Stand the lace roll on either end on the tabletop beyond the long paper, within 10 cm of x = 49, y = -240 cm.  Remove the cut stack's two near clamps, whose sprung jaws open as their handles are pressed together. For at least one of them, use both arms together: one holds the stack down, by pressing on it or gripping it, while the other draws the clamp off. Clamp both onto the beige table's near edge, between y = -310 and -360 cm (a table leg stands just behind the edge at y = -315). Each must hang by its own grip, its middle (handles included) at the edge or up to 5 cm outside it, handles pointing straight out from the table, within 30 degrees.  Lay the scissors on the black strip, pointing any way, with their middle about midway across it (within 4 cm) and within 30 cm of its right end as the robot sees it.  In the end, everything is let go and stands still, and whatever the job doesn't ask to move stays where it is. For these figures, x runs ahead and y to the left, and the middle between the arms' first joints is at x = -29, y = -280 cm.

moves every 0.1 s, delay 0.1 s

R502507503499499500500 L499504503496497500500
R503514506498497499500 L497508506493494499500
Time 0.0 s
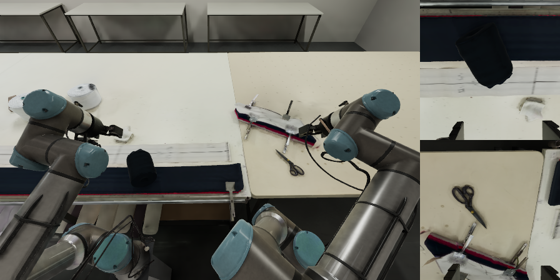C549 R603641376497588547400497500088 L397641374499588547400500497087

R507530512495494498494 L495518514484487499500
R511544518492491497494 L492526520476481498500
R514556522490489497489 L490533525470476497500
R516564525489488496489 L489537529466472497500
R516569527488487496489 L488539530463471497495
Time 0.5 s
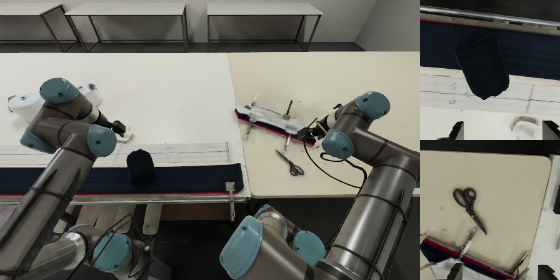C549 R606650380496591542400499494082 L395646378495595530401500483087

R517571528488486496490 L488540531462470497495
R517572528487486496490 L488541531462469497494
R517572528487486496491 L488541532462469497490
R517572528487486496490 L488541532462469497500
R517572528487486496491 L489541532462469497500
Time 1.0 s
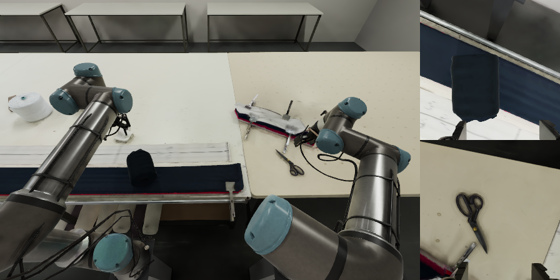C549 R611674390495596528402501478069 L391659389496599485413489452081

R517573528488486495490 L489541532461469497500
R517573528488486495491 L489541532461469497500
R517573528488486495490 L489542532460468497500
R517572528487486496491 L489544532460468497500
R517572528488486496490 L490547530460467497500
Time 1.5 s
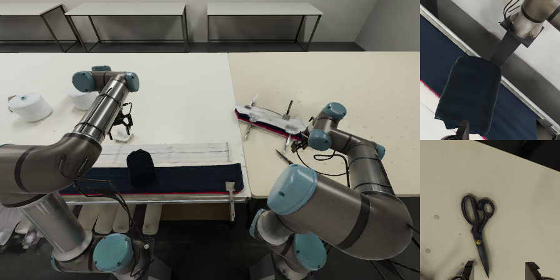C549 R616693397496599516406502465059 L388670397509587451429471436077

R517571528488486496491 L491549528460467497500
R515570525489487496492 L492553523461468497500
R514568522490489497493 L494557519461469497500
R510565516493492497500 L496564511463470497500
R508563512495494498500 L498569504464471497500
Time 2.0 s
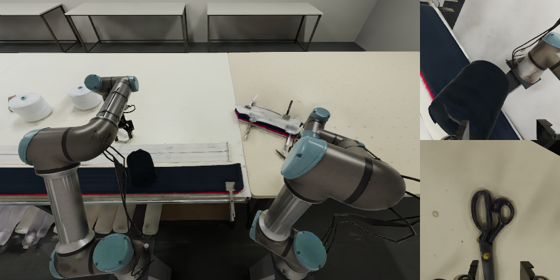C549 R621714405499600503412500453048 L385685405532560427450445433077

R505552507497496499500 L503569495468474497500
R502543504 L507568488472477497500
R501529502 L509554485479484498500
R500518501 L510541484486489499500
R500510500 L508526488492494499500
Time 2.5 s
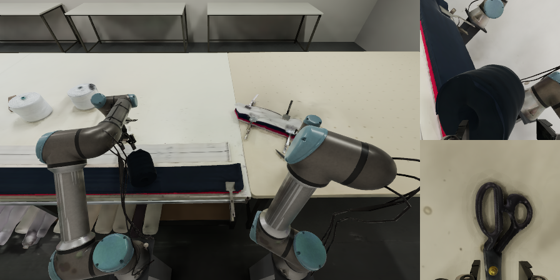C549 R622729407500600500414500449046 L386705403553535423464427442077

R500505500 L505515492496497500500
R500502500 L503508495
L502505498
L501503499
hold
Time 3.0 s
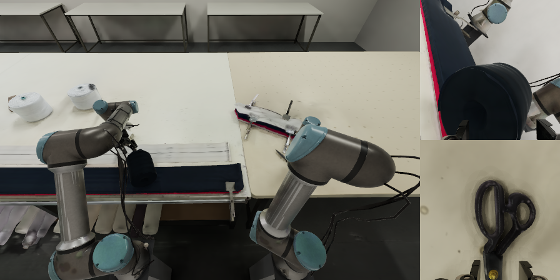C549 R622731407500600500414500449046 L388710401556531423466424445077

hold
hold
hold
hold
hold
hold
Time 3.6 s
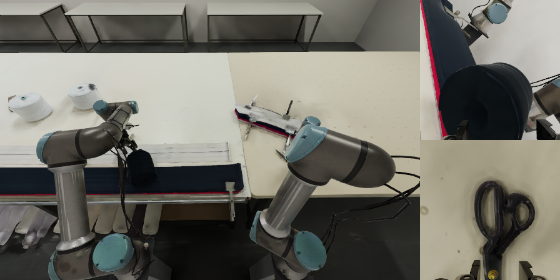C549 R622731407500600500414499449046 L388710401556531423466424445077

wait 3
R502503501 L501498496500498500500
R504505503 L503496492500496499500
R505511504 L508496485500495499500
R506518504500499500500 L511496479500494500500
R505519503 L515500475500495500500
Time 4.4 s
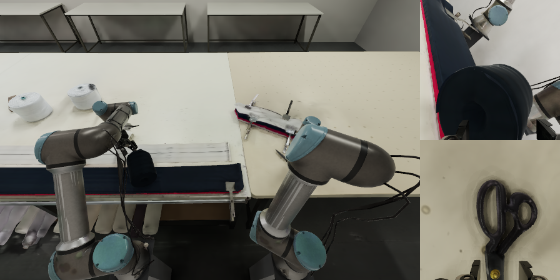C549 R623732408500600500414500449046 L389710399558530425467424444077

R504519502 L518504473500497500500
R502514500 L516505476
R501510499 L515505480
R500506499500500500460 L510503486500499500460
R500503499500500500460 L506500491500499500460
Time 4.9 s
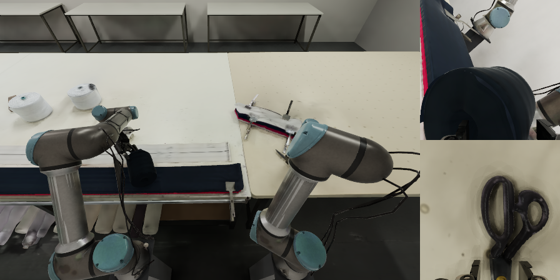C549 R624736409500600500414500448046 L394711392561530426469424443077

R500502499500500500460 L503498494500500500460
L501497496
R500500499500500500468 L500497497500500500460
R500499500500500500478 L499497497500500500460
R500494499500500500478 L499491498502500501460
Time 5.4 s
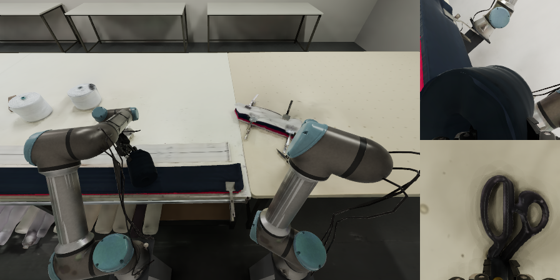C549 R624736409500600500414500448023 L395710390561530427469424443054

R499488499500500500478 L499485499504500502460
R499475499 L500471500509500504460
R500461500 L500460501513500507490
R500451501 L500450502517500508460
R500445501 L501444502519500509460
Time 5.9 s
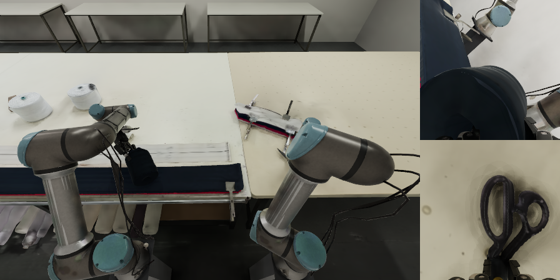C549 R624732408500600500414500448023 L395705390560536428471426439048

R500450501 L501449502517500508460
R500457501 L501456502514500507460
R500470501 L500470501509500505460
R500480501 L500481500506500503460
R500488501 L500489500503500502460
